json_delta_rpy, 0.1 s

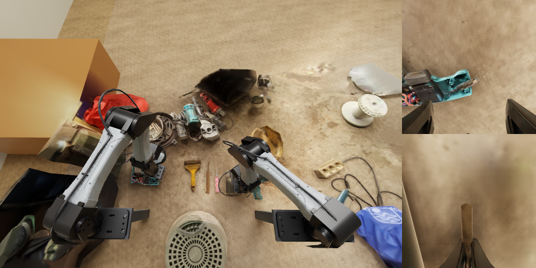R 142 -215 17, 0 0 -100, 0 -100 0, 7. L 203 243 121, -1 1 -100, -26 -97 0, 59. Camera 55 2 1059, 37 1 -93, 1 -100 0

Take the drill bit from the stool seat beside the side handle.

{"right": {"position": {"x": 2.9, "y": 1.9, "z": 1.2}, "rotation": {"roll": 0.4, "pitch": -0.5, "yaw": 0.0}, "grip": 0.30}, "left": {"grip": 0.62}}
